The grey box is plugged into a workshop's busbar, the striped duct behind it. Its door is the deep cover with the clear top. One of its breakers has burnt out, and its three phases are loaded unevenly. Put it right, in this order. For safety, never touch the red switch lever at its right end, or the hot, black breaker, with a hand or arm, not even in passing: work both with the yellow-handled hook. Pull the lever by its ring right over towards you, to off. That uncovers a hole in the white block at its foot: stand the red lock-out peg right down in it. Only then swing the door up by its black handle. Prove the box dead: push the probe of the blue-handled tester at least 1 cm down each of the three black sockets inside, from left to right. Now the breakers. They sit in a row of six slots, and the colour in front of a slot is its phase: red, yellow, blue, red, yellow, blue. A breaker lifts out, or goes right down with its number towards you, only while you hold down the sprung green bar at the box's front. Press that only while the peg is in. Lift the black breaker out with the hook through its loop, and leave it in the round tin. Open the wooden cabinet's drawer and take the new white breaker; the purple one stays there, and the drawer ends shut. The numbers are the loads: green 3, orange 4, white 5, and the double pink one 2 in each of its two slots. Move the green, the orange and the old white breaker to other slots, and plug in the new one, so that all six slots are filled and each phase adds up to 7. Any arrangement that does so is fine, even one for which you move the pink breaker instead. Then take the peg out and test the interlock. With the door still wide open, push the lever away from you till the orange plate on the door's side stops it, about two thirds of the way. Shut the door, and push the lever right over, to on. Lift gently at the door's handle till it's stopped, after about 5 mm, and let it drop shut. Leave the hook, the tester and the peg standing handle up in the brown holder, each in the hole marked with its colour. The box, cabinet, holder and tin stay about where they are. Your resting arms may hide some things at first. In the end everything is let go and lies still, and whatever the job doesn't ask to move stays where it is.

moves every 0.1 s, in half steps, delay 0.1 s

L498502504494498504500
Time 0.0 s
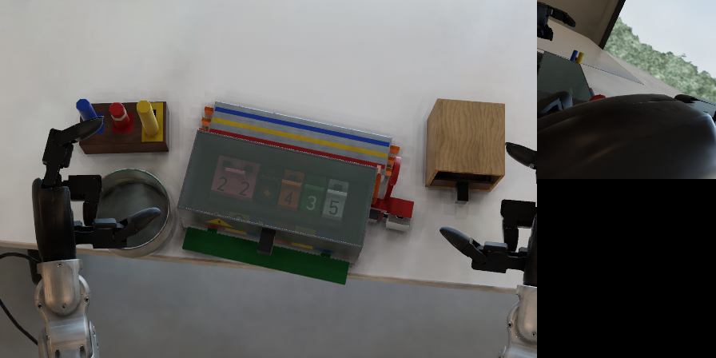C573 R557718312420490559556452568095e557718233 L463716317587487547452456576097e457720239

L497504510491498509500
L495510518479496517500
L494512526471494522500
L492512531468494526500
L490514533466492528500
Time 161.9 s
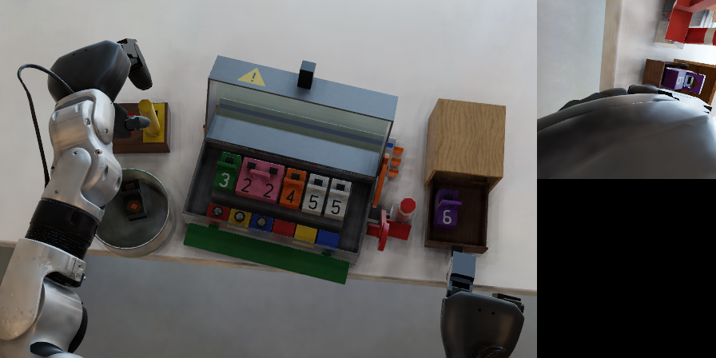C573 R559752293492574566493433574000e563713222 L466727340553585500497502600035e449694274

R504500536 L502528496
R505500548 L498518496498498502463
R505500554 L498514496498500502463
R508500560 L496512496498500502476
R508502560 L494510496498500502490
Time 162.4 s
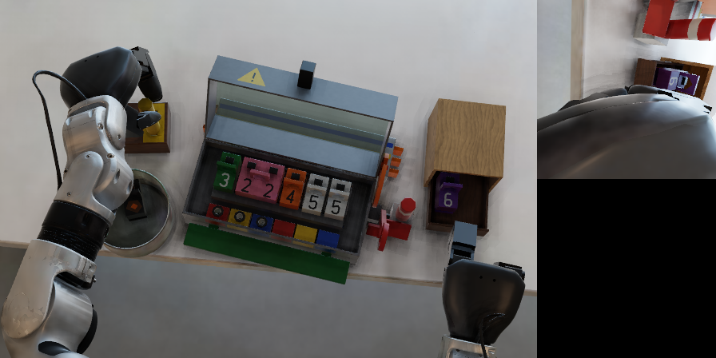C573 R560751303492574567492433574000e563715230 L468730340553585500497502600014e450696275

R507502554 L494508496498498502490
R507502548 L494506496498498502490
R504502538 L494496496
R504500530 L496484496
R503500522 L498472496
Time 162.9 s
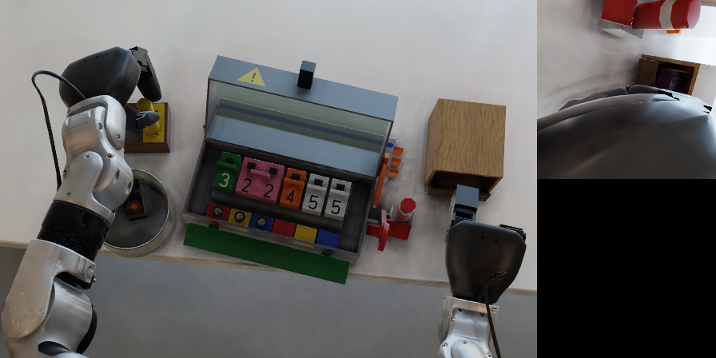C573 R562752313492574566492433574000e562716239 L467730340552585500497502600014e450695275

R501498518 L500462498
R499496514 L500458500
R499494510 L502462502
R499494508 L502466502
R497492508 L500472502
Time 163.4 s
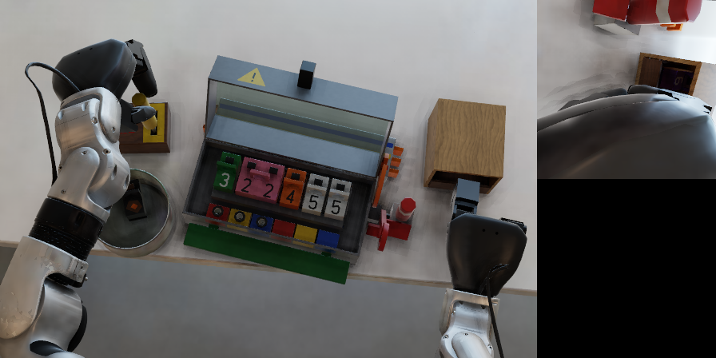C573 R562753314492575566493434575000e562716241 L467724339552586499496503600013e448693275

R499492508 L498478502
R499494508 L500480502
R498494506 L500478502
R498498502 L500474502
R500500500 L500476502
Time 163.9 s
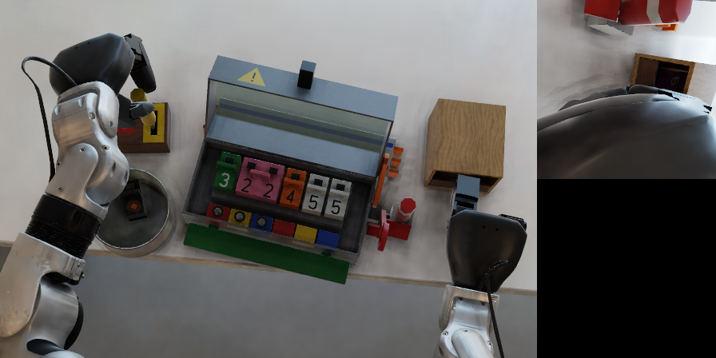C573 R562752315492574566493433574000e562715241 L467720339552586499496503600013e448692275

L500482504
L500488504
L498490504
L498492502
L498492502
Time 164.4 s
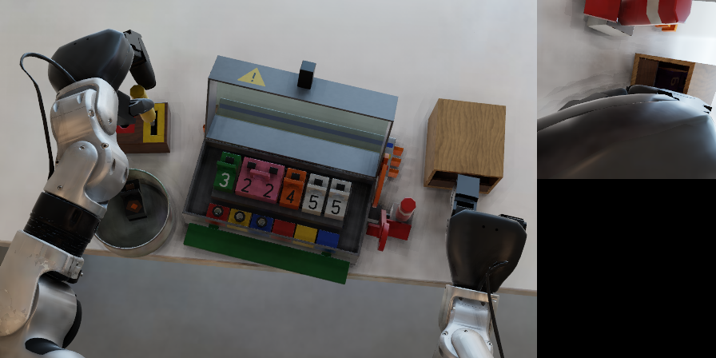C573 R562752315492574566493433574000e562716241 L467719339552586499497503600013e448691275

L498492502
L498494502
hold
hold
hold
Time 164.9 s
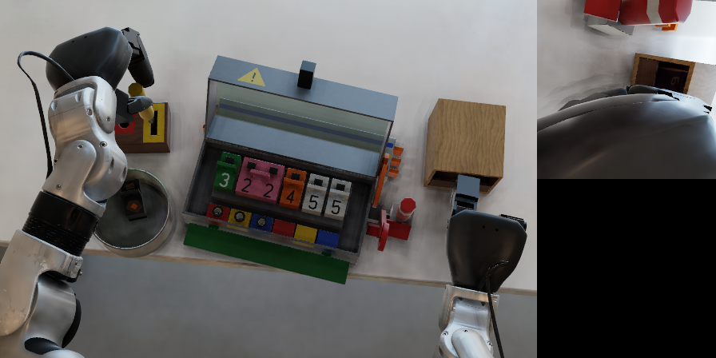C573 R562752315492574566493433574000e562715241 L467718339552586500496502600013e448691275

R499492492
R497486484
R492474474496498502514
R488466471492496505506
R481462483485488511512
R476464498477484516512
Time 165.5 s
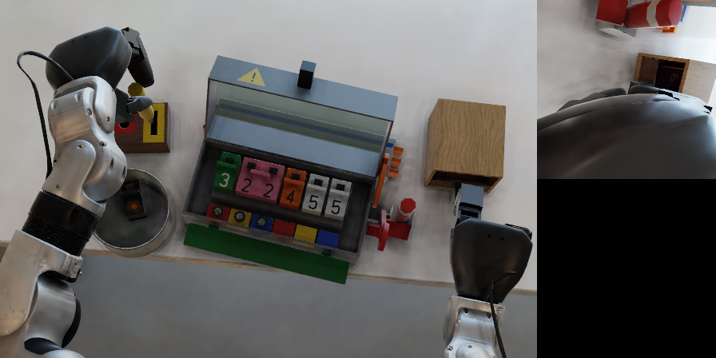C573 R561748311489577563494436577001e565714236 L467718339552586500496502600013e448691275

R472470506469480522520
R470474506465480524518
R471474510466480526523
R470476508466482526519
R472478508466482526523
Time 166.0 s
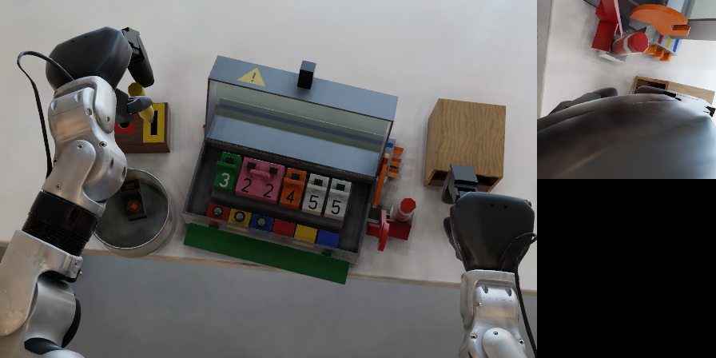C573 R556742312470586540490455589018e572709238 L467718339552586500496502600013e448691275

R474478506466482526519
R476480506466482526515
R482486505467484524511
R490492503477490518509
R492494503477490518507
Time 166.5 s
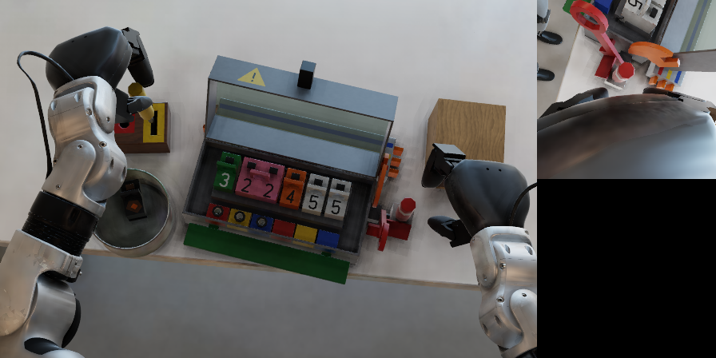C573 R550738313450586513483476596033e574705245 L467718339552586500496502600013e448691275

R490490505475488520506
R494490504479490517505
R494494502477490518505
R494494502473488522505
R494494502475490520505
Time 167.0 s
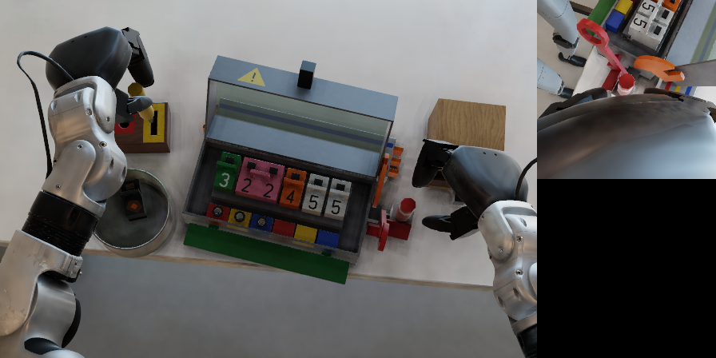C573 R548737313440579493477491597035e574703250 L467718339552586500496502600013e448691275

R494498498479492517505
R496498500489496511505
R498496502496498506505
R498496502
R498494502
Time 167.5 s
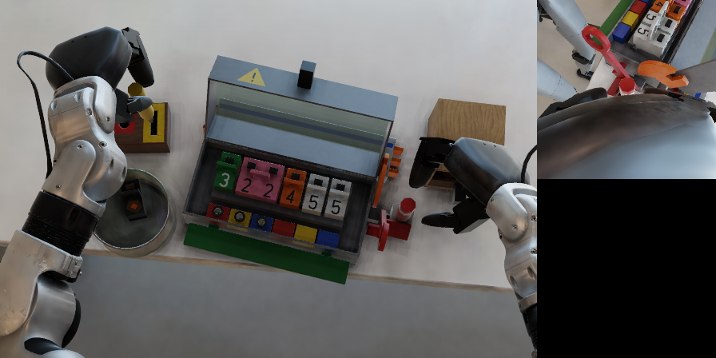C573 R547738313434573481473500596035e573702254 L467718339552586500496502600013e448691275

R498494502
R498494502
R498494502
R498494504
R500496504
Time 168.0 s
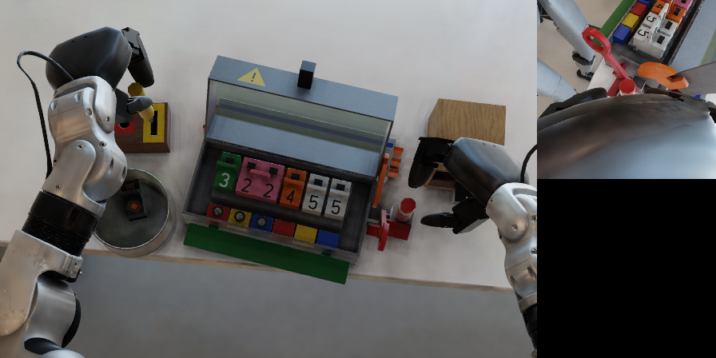C573 R547737313434572481473500596036e573702254 L467718339552586500496502600013e448691275

hold
hold
hold
hold
R496506498
R490512497
